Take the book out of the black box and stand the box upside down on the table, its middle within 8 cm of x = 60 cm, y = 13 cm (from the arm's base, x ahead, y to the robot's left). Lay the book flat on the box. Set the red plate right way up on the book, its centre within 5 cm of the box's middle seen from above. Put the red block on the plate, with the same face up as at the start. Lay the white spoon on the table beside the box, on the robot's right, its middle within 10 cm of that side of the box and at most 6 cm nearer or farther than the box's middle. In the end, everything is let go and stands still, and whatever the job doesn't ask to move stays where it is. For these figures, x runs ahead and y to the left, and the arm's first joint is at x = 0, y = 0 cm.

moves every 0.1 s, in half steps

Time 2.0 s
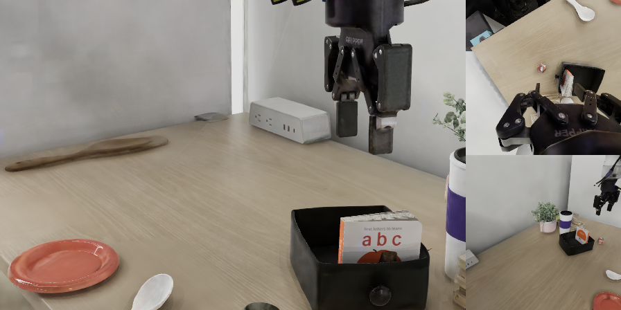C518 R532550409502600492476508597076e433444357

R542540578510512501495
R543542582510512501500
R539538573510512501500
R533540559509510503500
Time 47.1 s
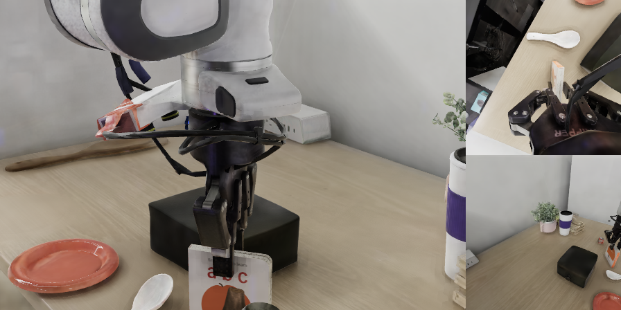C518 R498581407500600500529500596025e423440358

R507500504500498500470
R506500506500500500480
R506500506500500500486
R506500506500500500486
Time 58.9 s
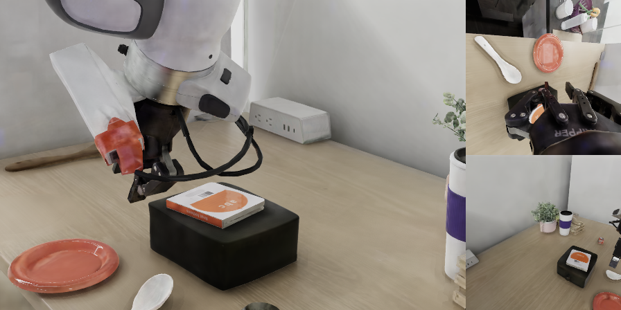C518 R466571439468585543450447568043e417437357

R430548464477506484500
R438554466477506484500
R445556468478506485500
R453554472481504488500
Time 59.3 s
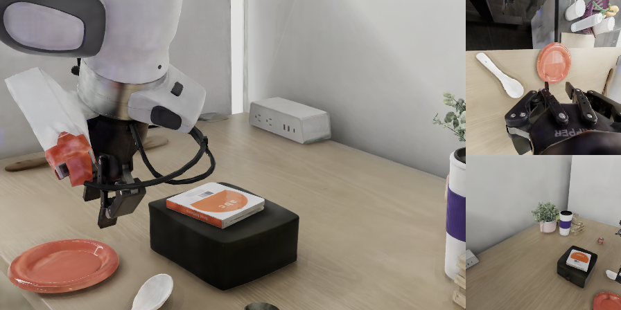C518 R457579437475590535448457574043e414437358

R467550474484504491500
R478546477486504492500
R484542479487504493500
R487536482489504495500
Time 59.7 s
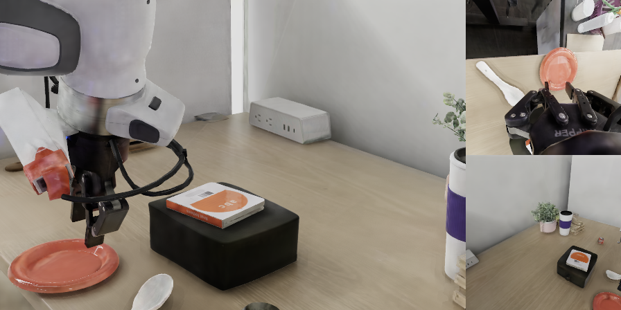C518 R454585436479593531447463576043e414438361

R487532482490504493500
R488528483491504495500
R488526483491502495500
R488524483491502495500
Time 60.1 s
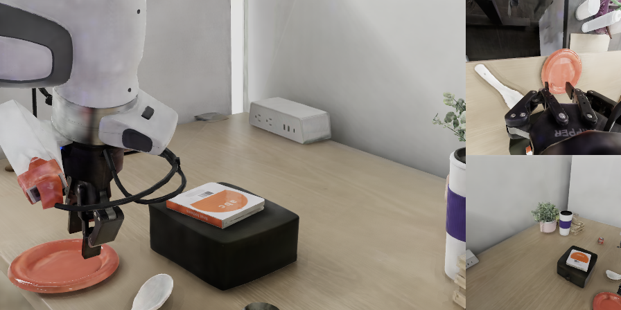C518 R453588436481594528447466577043e415439363

R488522483493504496500
R491516483493504496500
R491512483494502497500
R494508483494502497500
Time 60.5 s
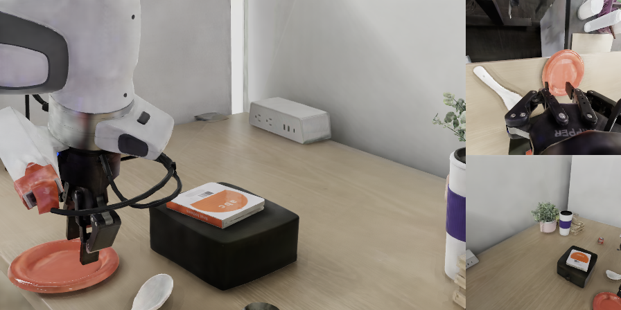C518 R452590436482594527446467578043e416440365

R494506483
R495504485
R495504485
R494504486
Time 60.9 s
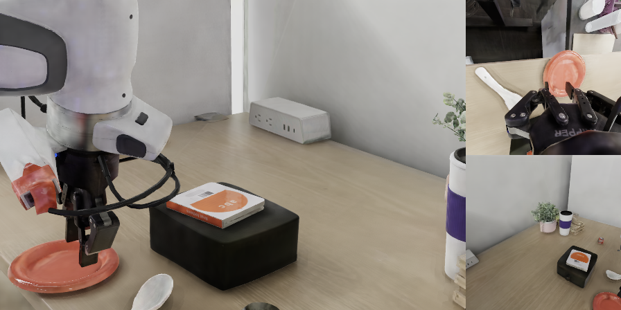C518 R452591435482595526447469579043e416440365

R497502489
R498498493
R501496496
R501494499
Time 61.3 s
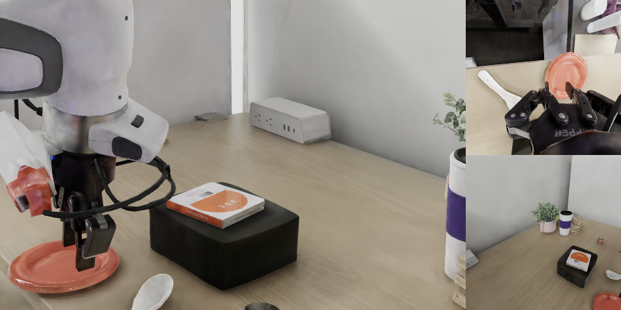C518 R452592434483595525447470579043e416440365

R501494499
R500494500
R499494499
R497496500
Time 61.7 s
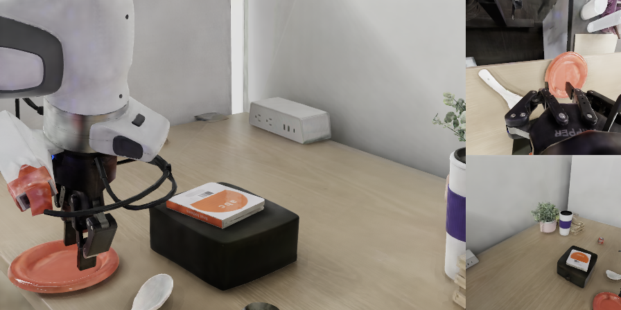C518 R452591434483595525447470579043e415440365

R497498500
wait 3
R500506500
R500512500
R501514501
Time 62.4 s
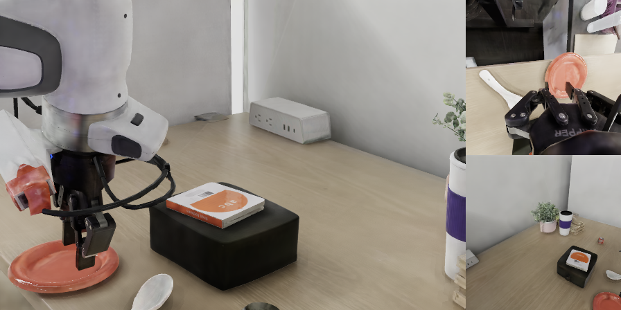C518 R452591433483595525447470579043e415439364

R503520503
R506524503
R506528503
R507532504
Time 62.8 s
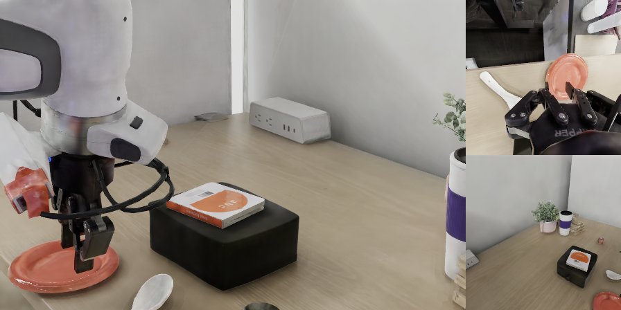C518 R451592433483595524447470580043e415440365

R510534507
R510534510
R512534511
R512534514
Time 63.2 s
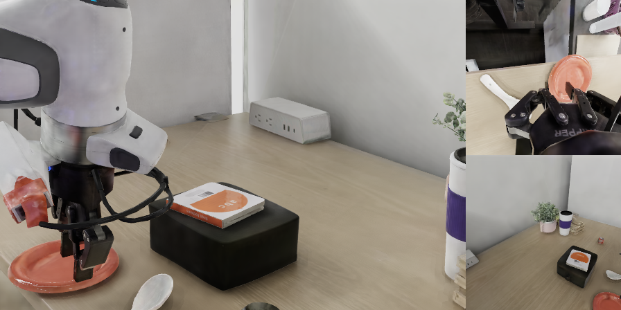C518 R451594432483596524448471580043e417441366

R513532515
R512534517
R513536515
R512534514
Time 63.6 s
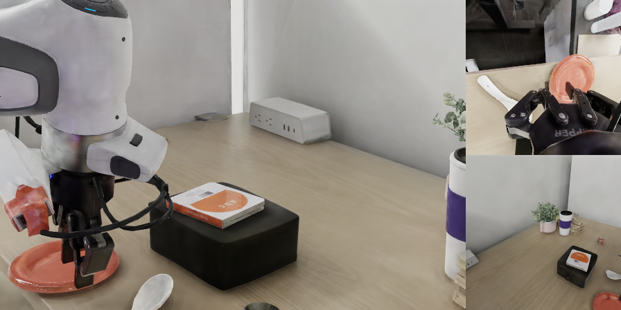C518 R451597432483596524447471580043e418442368

R512536514
R512536514
R512534514
R513536512
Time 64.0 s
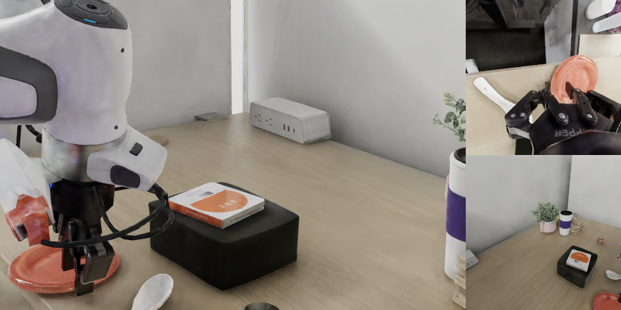C518 R451599432483596524447471580043e419443370

R513536512
R513534512
R513536512
R512542511
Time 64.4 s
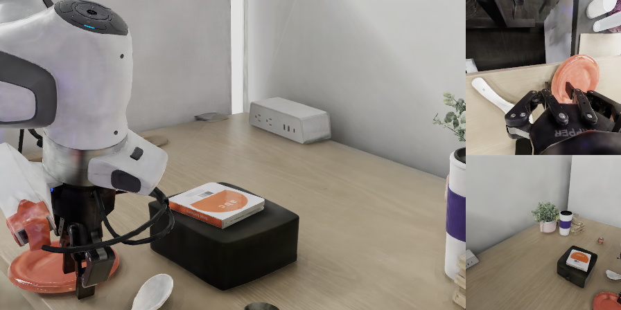C518 R451600432483595525447470580043e420444371

R500500500500500500500
hold
hold
hold
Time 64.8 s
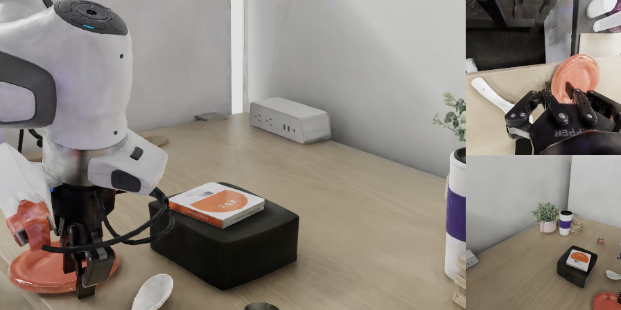C518 R451600432483596524447470580043e420444371

R500500500500500500460
R500500500500500500460
R500500500500500500461
R500500500500500500471
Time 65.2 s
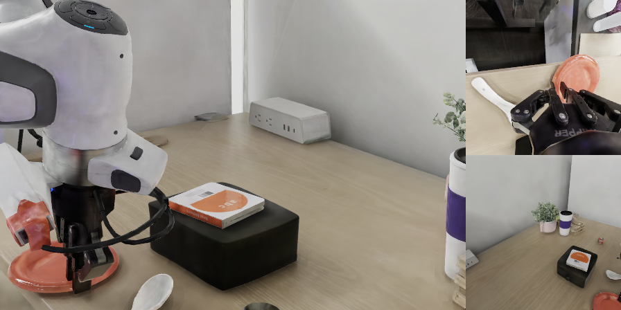C518 R451600432483596524447470580018e420444371

R500500500500500500481
R500500500500500500483
R499502499500500500484
R499502499500500500484
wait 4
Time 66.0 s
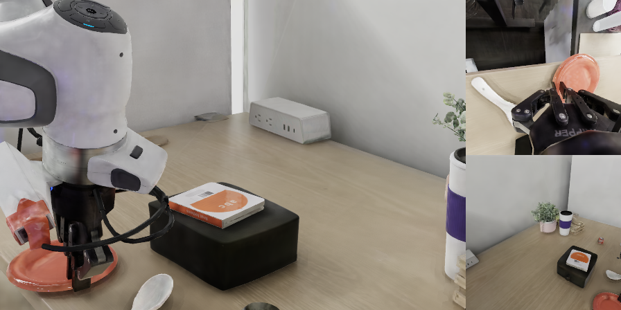C518 R451600433483596524447470580016e420444371

R501492499
R501482499
R501454499
R501430499
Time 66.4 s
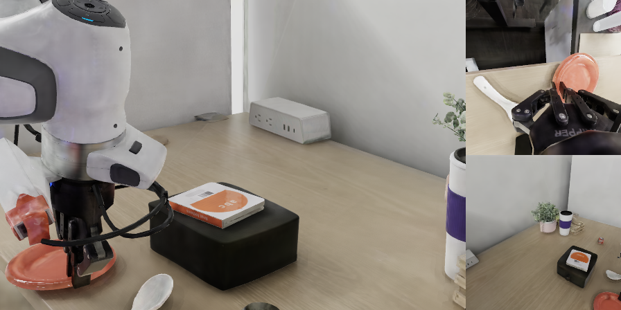C518 R451599432484596524447471580016e419443370

R500398500
R497376500
R493362499
R489356497
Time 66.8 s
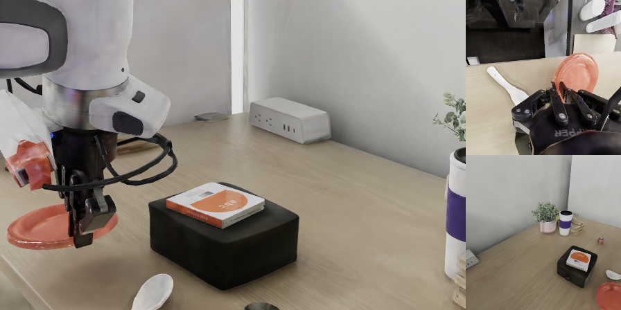C518 R453585433484596524447472580016e412437360

R487394496
R489434495
R490470496
R493490496
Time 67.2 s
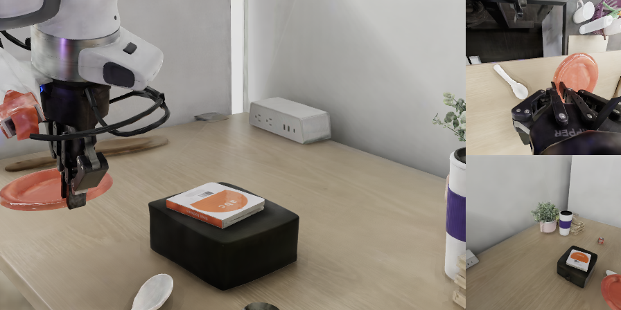C518 R452573432485596525447471580016e404433349

R496496502
R497496503
R499494507
R500494508
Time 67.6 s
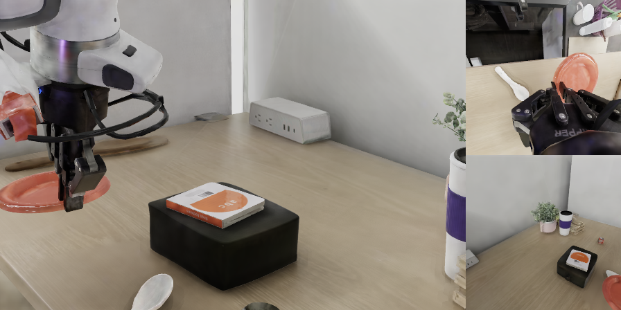C518 R451573431484596524447471580015e404433349

R500494508
R502494507
R502498504
hold
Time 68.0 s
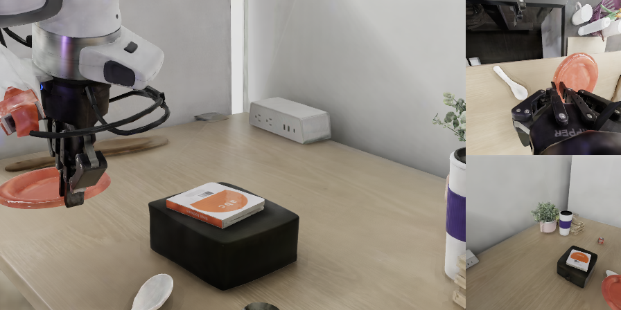C518 R451572432483596525447470580015e405433349

hold
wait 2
R529496508
R557492513
R583488520
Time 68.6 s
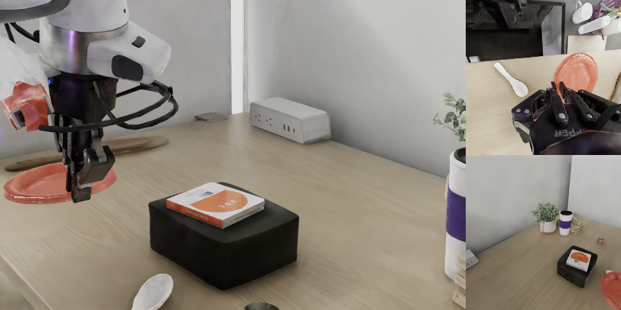C518 R455570433484595525447470579015e405434349

R600494523
R605502525
R607510527
R605516528500498503490
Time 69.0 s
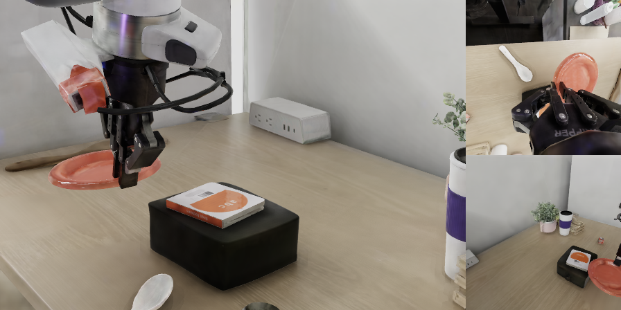C518 R469567436484596525449470581015e411435353

R607518530
R607520530501494501490
R608522528501492501490
R608522531501492501490
